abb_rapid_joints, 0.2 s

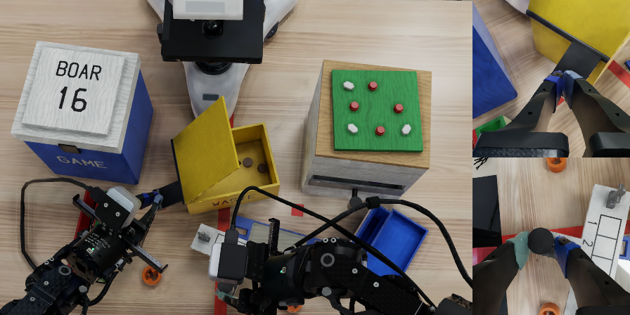R joints 19 42 -67 96 29 29 -20, 156 -9 75, -3 63 -78, 99 -9 -11, 23. L joints -1 -33 38 70 -22 -7 -18, 283 102 62, 74 -53 -41, -58 -81 0, 0. Camera 58 -25 903, 33 1 -94, 4 -100 0
T_ROB_R: MoveAbsJ [19.2,42.5,-66.8,95.5,28.5,28.6,-20.3], vmax, fine, tool0;
T_ROB_R: g_MoveTo 22.7;
T_ROB_L: MoveAbsJ [-1.4,-33.1,37.9,70.4,-21.9,-7.0,-17.6], vmax, fine, tool0;
T_ROB_L: g_MoveTo 0.0;

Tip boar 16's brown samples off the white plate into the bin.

T_ROB_R: MoveAbsJ [16.4,40.0,-69.1,91.5,21.0,26.3,-13.7], vmax, fine, tool0;
T_ROB_R: g_MoveTo 0.0;
T_ROB_L: MoveAbsJ [0.1,-35.3,36.8,74.3,-23.3,-6.6,-15.3], vmax, fine, tool0;
